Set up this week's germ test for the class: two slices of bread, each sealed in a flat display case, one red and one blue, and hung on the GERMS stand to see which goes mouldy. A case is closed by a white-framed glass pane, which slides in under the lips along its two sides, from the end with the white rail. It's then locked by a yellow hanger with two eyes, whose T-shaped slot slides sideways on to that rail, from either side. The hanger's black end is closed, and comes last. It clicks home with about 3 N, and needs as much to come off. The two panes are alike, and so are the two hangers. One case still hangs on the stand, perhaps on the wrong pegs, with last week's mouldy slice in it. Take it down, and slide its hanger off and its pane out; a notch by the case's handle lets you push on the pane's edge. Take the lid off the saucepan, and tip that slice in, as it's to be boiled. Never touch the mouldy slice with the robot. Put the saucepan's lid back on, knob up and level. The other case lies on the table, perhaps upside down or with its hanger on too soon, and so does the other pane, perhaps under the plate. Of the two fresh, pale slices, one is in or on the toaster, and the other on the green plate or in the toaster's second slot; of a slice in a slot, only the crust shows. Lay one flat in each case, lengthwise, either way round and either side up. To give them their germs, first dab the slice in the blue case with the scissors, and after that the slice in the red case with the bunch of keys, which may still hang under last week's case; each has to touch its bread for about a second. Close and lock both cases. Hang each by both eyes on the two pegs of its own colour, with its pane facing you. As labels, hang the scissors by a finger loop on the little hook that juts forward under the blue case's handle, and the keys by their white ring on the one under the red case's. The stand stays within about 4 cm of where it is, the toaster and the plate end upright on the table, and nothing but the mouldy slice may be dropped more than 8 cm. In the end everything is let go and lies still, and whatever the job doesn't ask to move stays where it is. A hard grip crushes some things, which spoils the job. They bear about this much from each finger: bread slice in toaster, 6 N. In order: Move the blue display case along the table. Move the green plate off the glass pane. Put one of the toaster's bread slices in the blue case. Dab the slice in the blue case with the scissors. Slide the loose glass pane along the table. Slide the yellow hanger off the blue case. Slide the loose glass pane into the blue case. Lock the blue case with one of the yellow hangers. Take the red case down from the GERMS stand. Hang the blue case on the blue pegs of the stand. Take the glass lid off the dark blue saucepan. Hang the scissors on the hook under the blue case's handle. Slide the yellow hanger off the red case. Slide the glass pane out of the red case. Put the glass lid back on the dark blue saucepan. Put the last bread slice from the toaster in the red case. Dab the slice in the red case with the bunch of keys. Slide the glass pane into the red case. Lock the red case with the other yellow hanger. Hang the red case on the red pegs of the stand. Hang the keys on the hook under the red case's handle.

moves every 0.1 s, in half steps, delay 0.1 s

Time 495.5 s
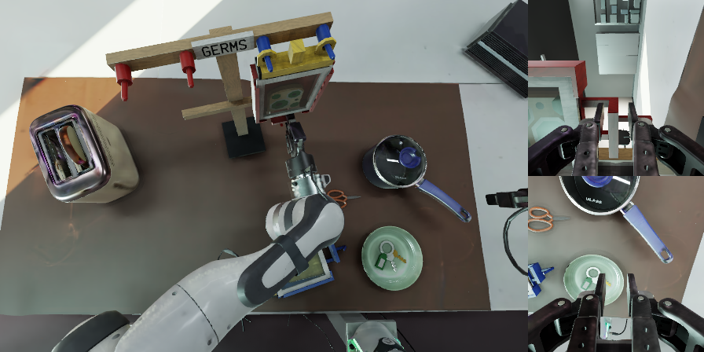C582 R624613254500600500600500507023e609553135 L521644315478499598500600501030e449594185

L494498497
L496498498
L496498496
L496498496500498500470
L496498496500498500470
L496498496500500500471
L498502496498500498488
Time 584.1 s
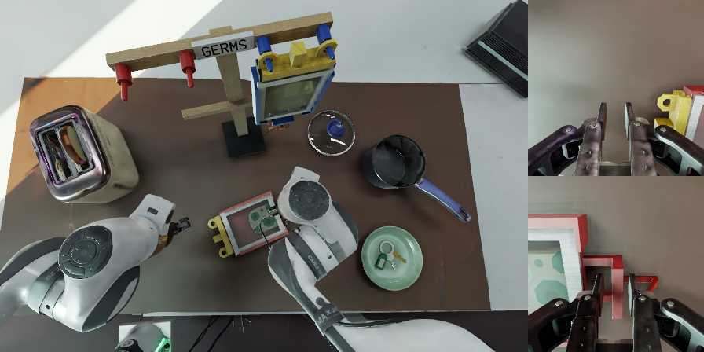C582 R525684253500600499592501538026e583563165 L441671236500600500593500538024e395554138

R504516502
R504518502
R504520502
R504520502
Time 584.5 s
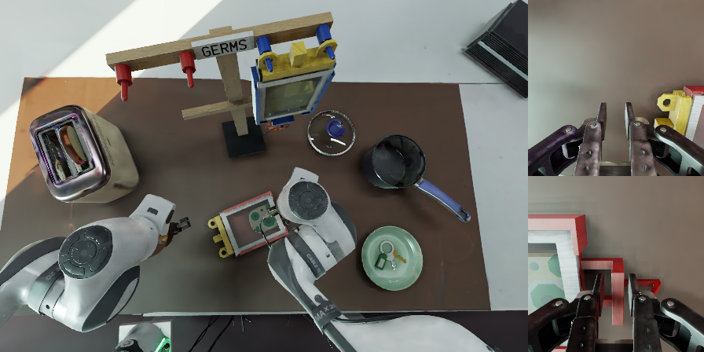C582 R525686253500600499592501538026e583563166 L441671236500600500593500538024e395554138

R502514504
R502508504
R504504504
R504502504
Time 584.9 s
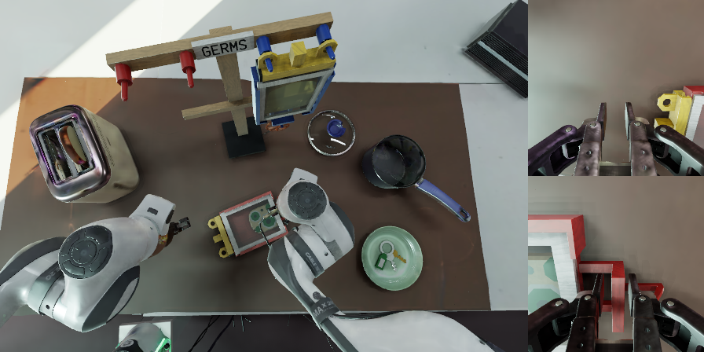C582 R525688253500600499592501538026e582564167 L441671236500600500593500538024e395554138

R504500504
R504500504
R502500504
R502500504
R502500504
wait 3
R502500502500500498473
R500500502500500498473
R498500502500500498475
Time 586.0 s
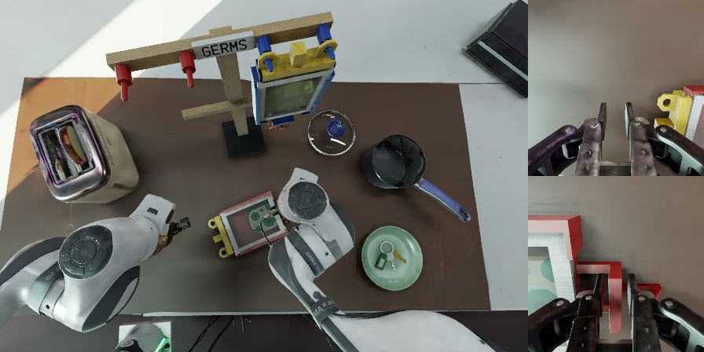C582 R525688253500600499592500538019e582564167 L441671236500600500593500538024e395554138

R498500500500502500488
R498500500500502500488
R498500500500502500488
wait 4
R498502500503500494490
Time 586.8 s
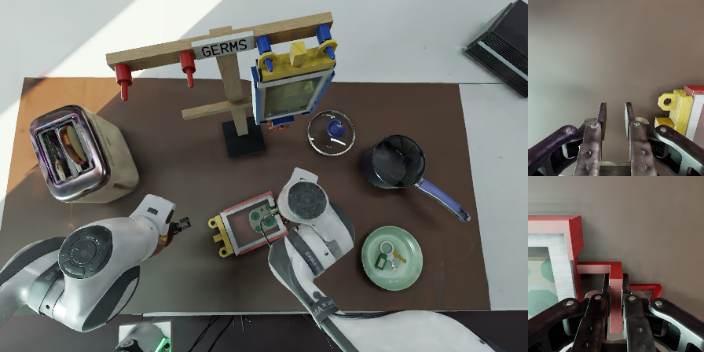C582 R525688253500600499593500538012e582564167 L441671236500600500593500538024e395554138

R498504500505500490490
R498504500503498492490
R498504498
R500504498
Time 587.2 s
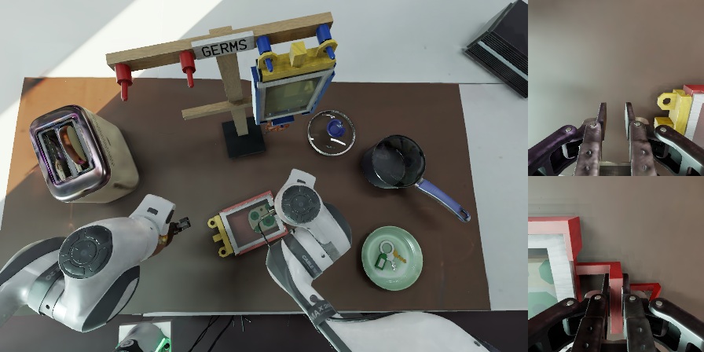C582 R525688254503600502593497537012e581564167 L441671236500600500593500538024e395554138

R500504496
R502504496
R502504496
R502504496
R502504496
R502504496
R502504496
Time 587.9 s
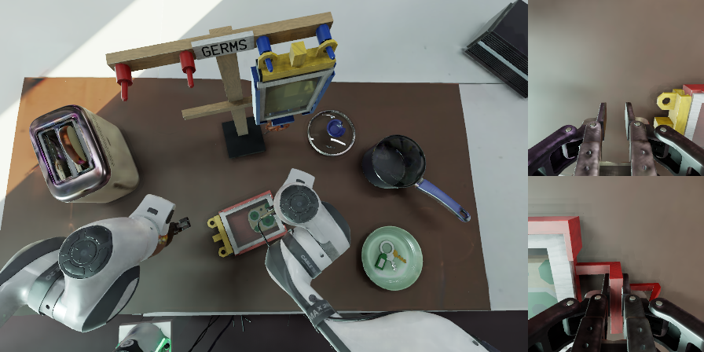C582 R525688254504600502593496538012e581564167 L441671236500600500593500538024e395554138

R502504496
R502504496
R502504496
R502504496 L521504512500500500476
R502504496 L540510524500500500476
R502504496 L564516539500500500477
R502504496 L581524551500498500494
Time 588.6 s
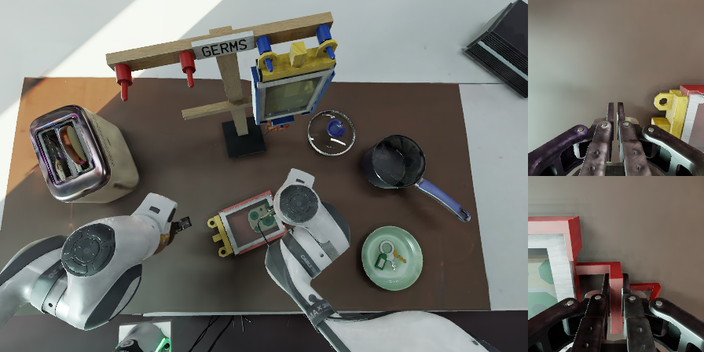C582 R525688254504600501593496538012e581564167 L444671238500600500593500538000e398554141

R502504496 L581526551
R502504496 L579538553
R502504496 L575546552
R502504496 L554550540
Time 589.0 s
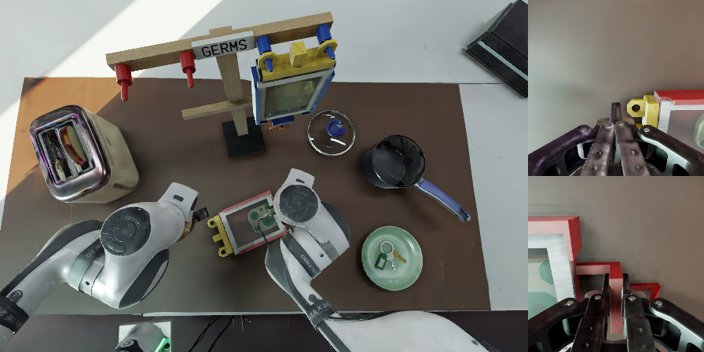C582 R525688254504600501593496538013e581564167 L454675244500600500593500537000e405555148

R502504496 L535552526
R502504496 L519550514
R502504496 L509544507
R502504496 L506540503
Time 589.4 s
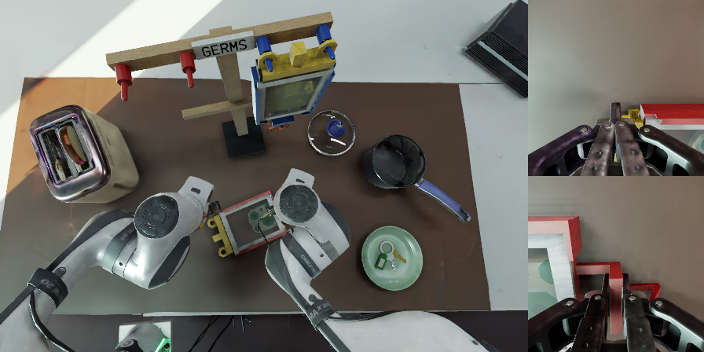C582 R525688254504600501592496538013e581564167 L459683247499600499593501538000e413557155

R502504496 L506540501
R502504496 L504528498
R502504496 L504518496
R502504496 L507508487
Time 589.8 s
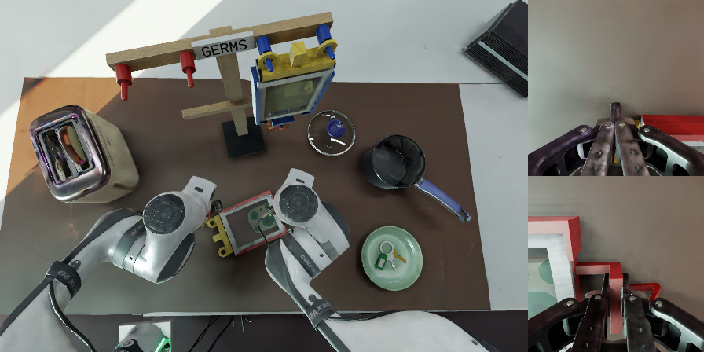C582 R525688254504600501592496538013e581564167 L459688248498600499592502539000e416559158

R502504496 L511502477
R502504496 L513500473
R502504496 L511500469
R502504496 L510498467
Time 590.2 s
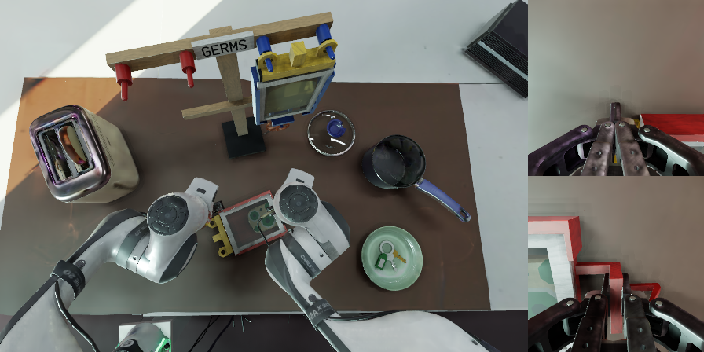C582 R525688254504600501592496538013e581564167 L460689247498600499593502538000e417559158

R502504496 L510496467
R502504496 L508494463
R502504496 L508492461
R502504496 L512490447
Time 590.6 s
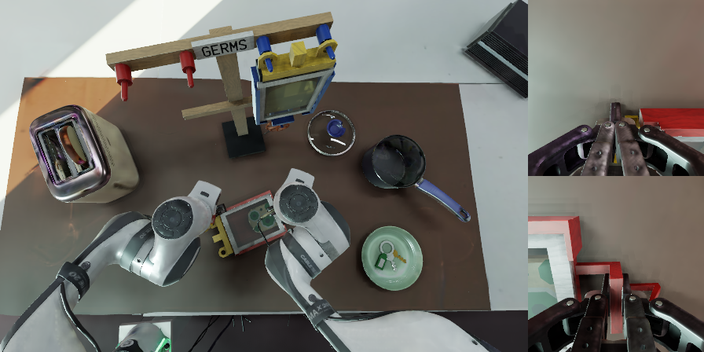C582 R525688254504600501592496538013e581564167 L462690245498600499593502537000e417559158

R502504496 L518490431
R502504496 L523490418
R502504496 L521488414
R502504496 L519486416
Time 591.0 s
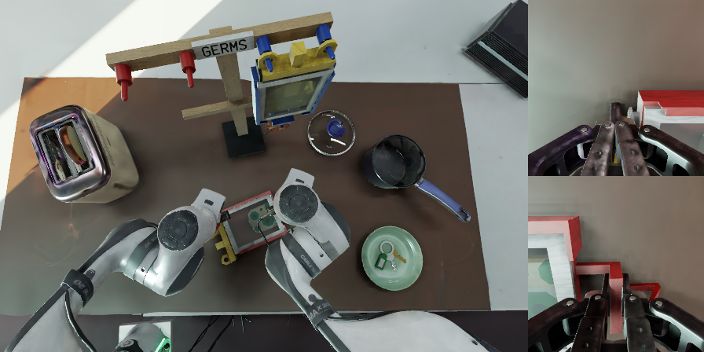C582 R525688254504600501592496538013e581564167 L465690239499600498592502538000e416558155

R500504496 L517484419
R500504496 L517484421
R500504496 L514486423
R500504496 L514486423
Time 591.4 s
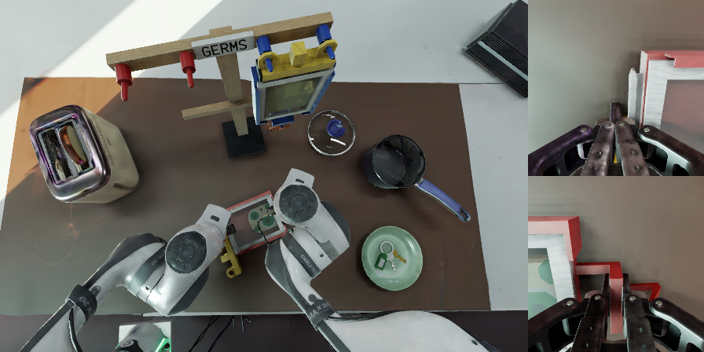C582 R525688254504600501592496538013e581564167 L469690229499600497592502538000e414556151

R500502496 L516486423506500499500
R500502496 L518486424506500499500
R500502496 L514488425
R500502496 L512488425
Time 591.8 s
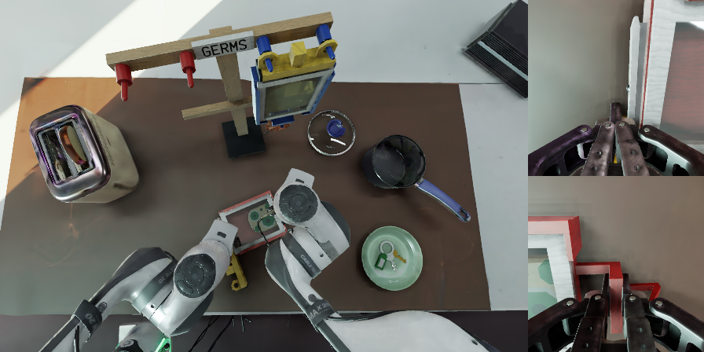C582 R525688254504600501592496538013e581564167 L473690219499600497592502538000e412555148

R500502496 L512488427
R500502496 L504486446506500499500
R500502496 L496486465506500499500
R500502496 L485478488506500499500
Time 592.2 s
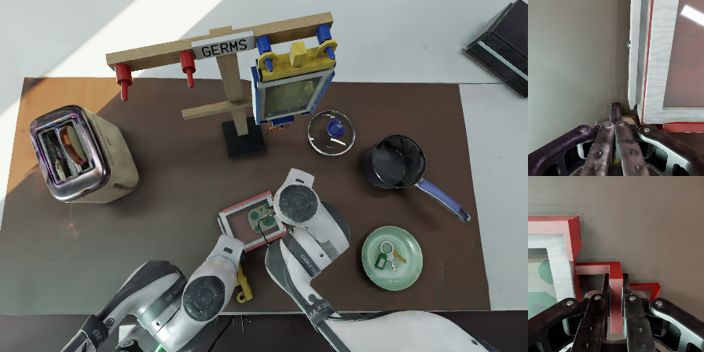C582 R525688254504600501592496538013e581564167 L477690211499600497592502538000e410555145

R500502496 L479468504
R500502496 L479436506
R500502496 L477404506
R500502496 L477386506
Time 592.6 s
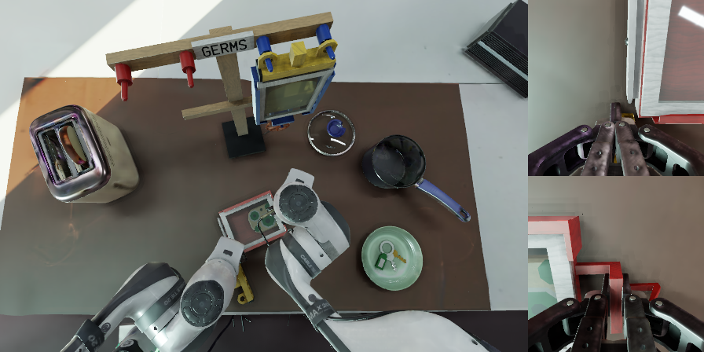C582 R525688254504600501592496538013e581564167 L477686211500600498593501538000e407554142

R500502496 L477382504
R500502496 L476414501
R500502496 L476450499
R500502496 L476478499
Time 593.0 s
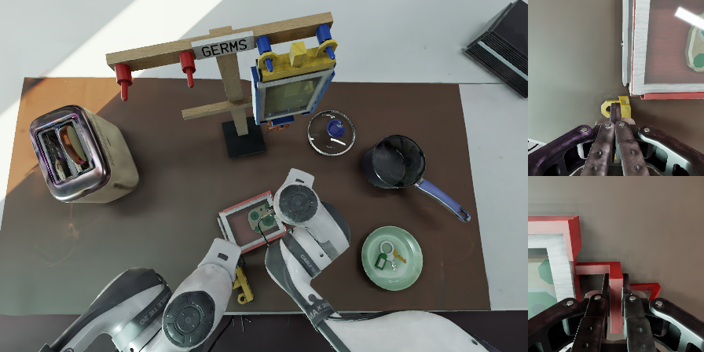C582 R525688254504600501592496538013e581564167 L477673212501600499593500538000e401553138

R500502496 L478494500
R500502496 L480496500
R500502496 L482496498
R500502496 L486494496
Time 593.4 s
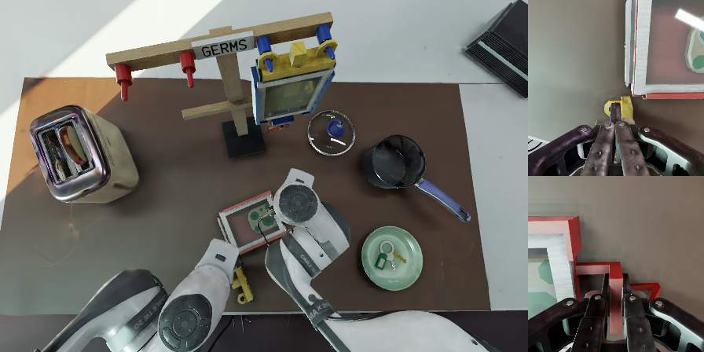C582 R525688254504600501592496538013e581564167 L476671212500600499593501538000e399553137

R500502496 L490494495
R500502496 L495496493
R500502496 L496498496
R500502496
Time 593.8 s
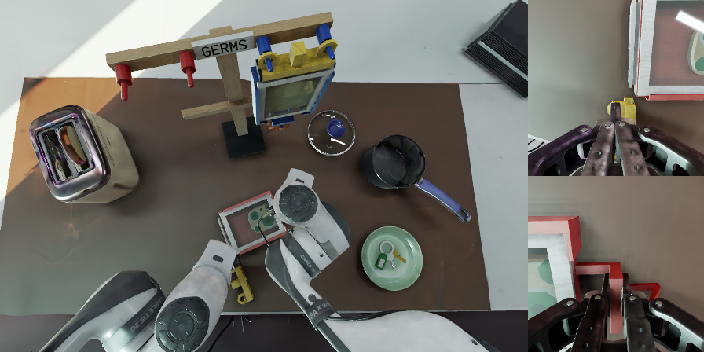C582 R525688254504600501592496538013e581564167 L474671212499600500592501538000e398553136

R500502496
R500502496
R500502496
R500502496
R500502496
R500502496
R500502496
R500502496
R500502496
R512484501
R521466506498500504490
R535446514497498506490
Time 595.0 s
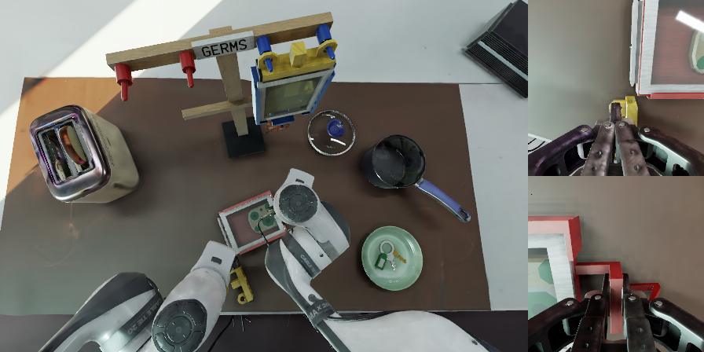C582 R525688254504600501592496538013e581564167 L474671212499600500592501538000e397553135

R548426521497498508490
R557416528499484508490
R559408535503472508490
R552412536507462509490
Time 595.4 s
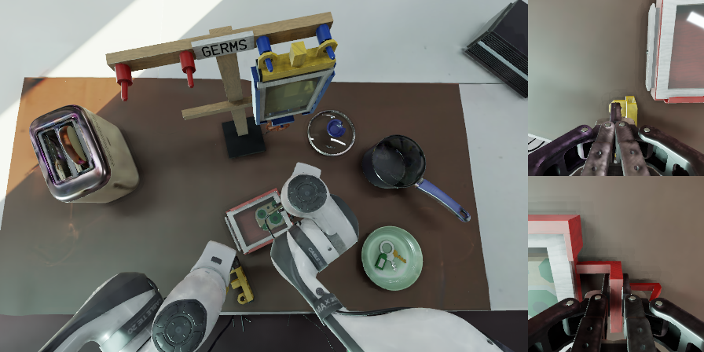C582 R532685257507600499590495544013e583564167 L474671212500600500592500538000e397553135

R544418535509456507490
R540426535511454505490
R542428535512452503490
R544428537514450502490
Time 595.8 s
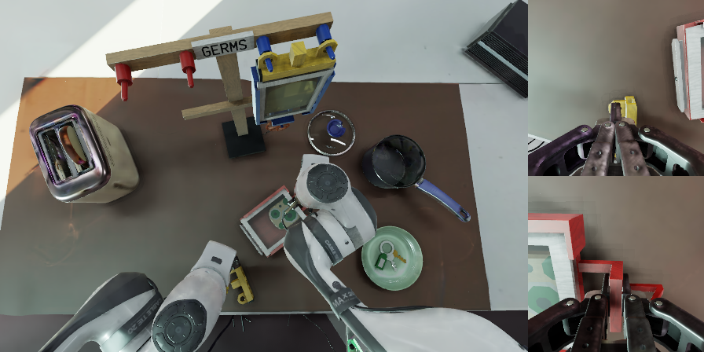C582 R539681262507600500577494563012e585563167 L474671212500600500592500538000e397553135

R544426541516450502490
R544426543518450504490
R544426543518450504490
R544426541520450504490
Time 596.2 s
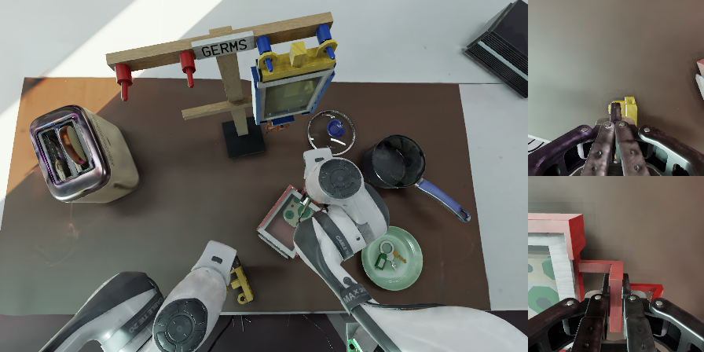C582 R546679267509599504558491581012e587562166 L474671212499600500592500538000e398553136

R542426537520450502490
R522420520530456499490
R504414504539462496490
R481408486547470495490
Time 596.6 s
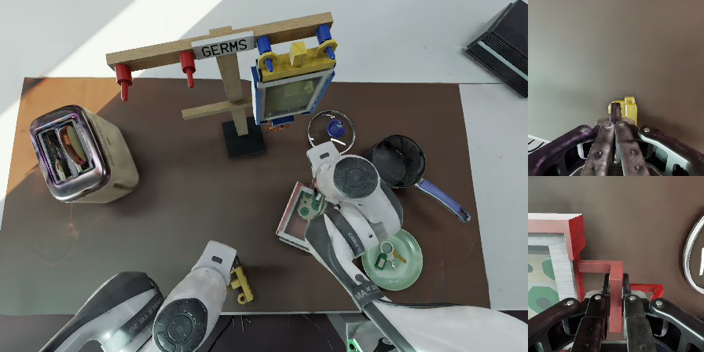C582 R551676273511599513536484592012e589561165 L474671212500600500592500538000e398553136

R467404468549476495490
R466402458546484499490
R473406453544490501490
R483412450540496504490
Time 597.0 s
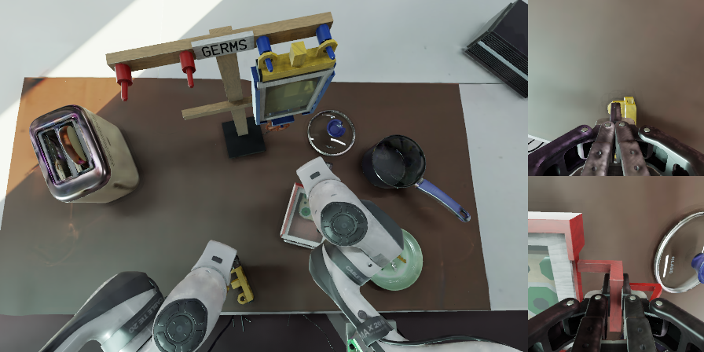C582 R547668272515593534521463591012e591558157 L474671212500600500592500538000e398553136

R489416451538498504490
R492420449536500504490
R492420449534500504490
R492422449534498506490
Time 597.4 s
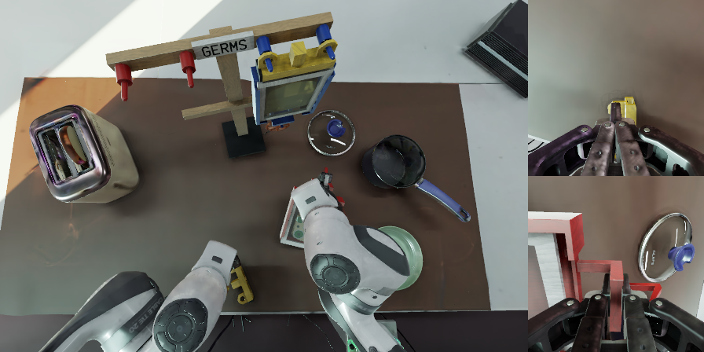C582 R546661268518585549518448584012e594555149 L474671212500600500592500538000e398553136

R492422449532498505490
R495434457525500507490
R498446466517500508490
R503456474511500509490
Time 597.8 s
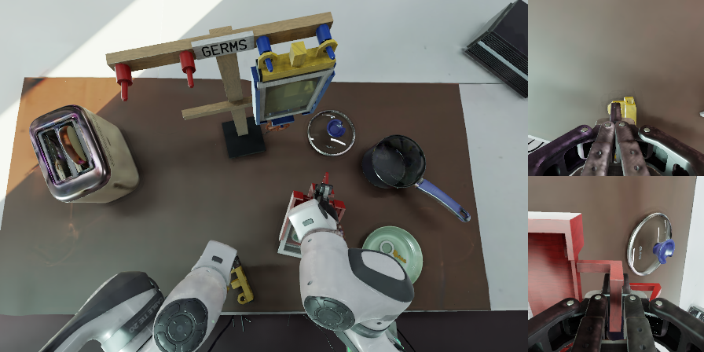C582 R544655264518579559516438577012e597554142 L474671212500600500592500538000e398553136

R504460482509500509490
R505476494499500510490
R507492507491500513490
R510516523476502517490
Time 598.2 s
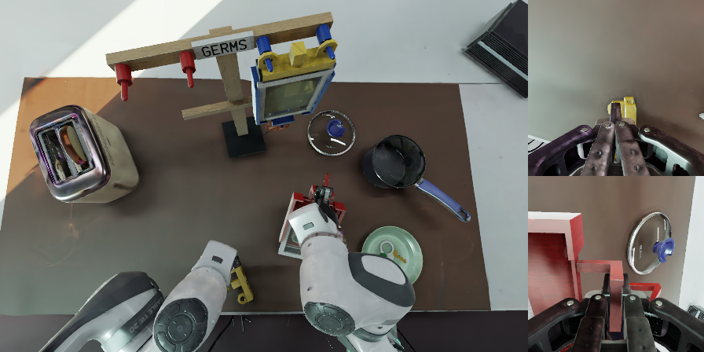C582 R545655263518579558516439577012e597554142 L474671212500600500592500538000e398553136

R510538541464500520490
R501528544472498517490
R492530557470498517490
R486534559466498518490
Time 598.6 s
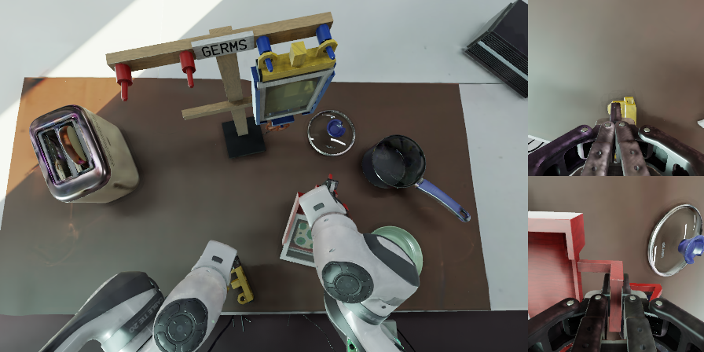C582 R549663265515589544520454586012e596555147 L474671212500600500592500538000e398553136

R488532559458498520490
R490528559454500519490
R490486555454500519490
R486446551454500519490
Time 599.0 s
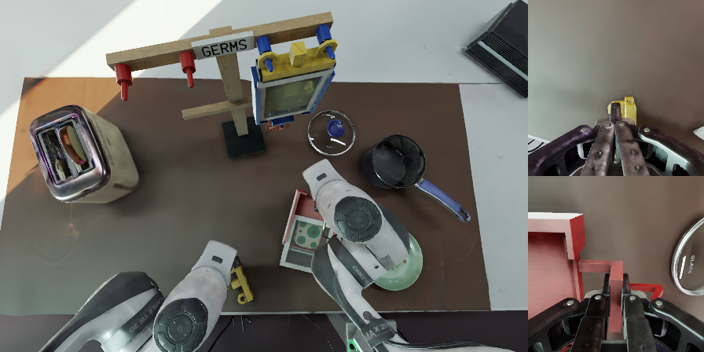C582 R550672269510597521523477595012e592558158 L474671212500600500592500538000e398553136

R483420544460500520490
R478410538466500520490
R475428529480498518490
R474450521490498515490
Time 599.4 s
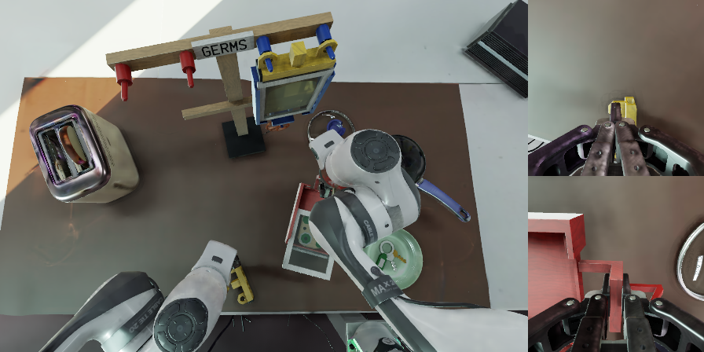C582 R551666273506600499525499597012e590562166 L474671212499600500592500538000e398553136

R474468513496498514490
R477474508497498512490
R479472506497498512490
R481468508499498512490
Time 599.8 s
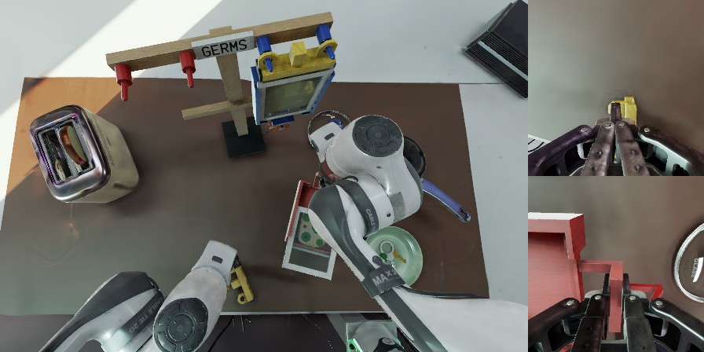C582 R550665274505600497524502597012e589563169 L474671212499600500592500538000e398553136

R485468508499500512490
R491478505499500508490
R498488500
R500498496
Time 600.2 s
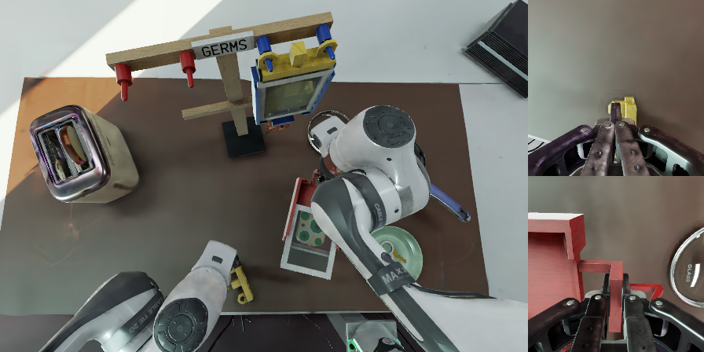C582 R548661276500600496524504597012e590563169 L474671212499600500592500538000e398553136

R499502494
R499502494
R500502496
R502502496
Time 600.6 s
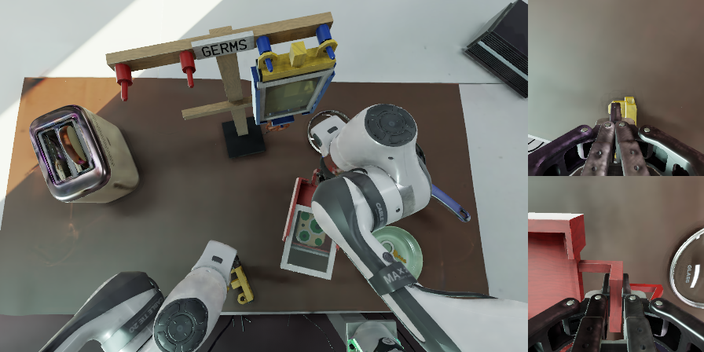C582 R548661276499600496523504597012e590563169 L474671212499600500592500538000e398553136

R502502496
R502502496
R502502496
hold
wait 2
